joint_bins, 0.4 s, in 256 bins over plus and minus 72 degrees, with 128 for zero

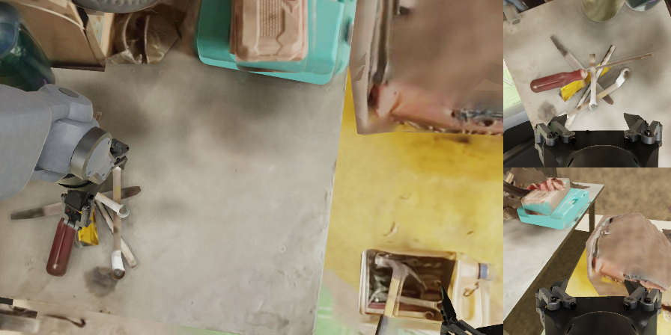R joints -116 73 71 135 23 -33 -37, 303 -332 148, 79 20 -58, 25 -97 0, 90. L joints 105 78 -37 -113 118 -2 -27, 378 207 126, 0 0 -100, 93 -37 0, 90. Camera 175 -32 1165, 25 3 -97, 11 -99 0

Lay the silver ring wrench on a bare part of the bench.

128 128 128 128 128 128 128 255 137 132 125 128 130 111 135 109
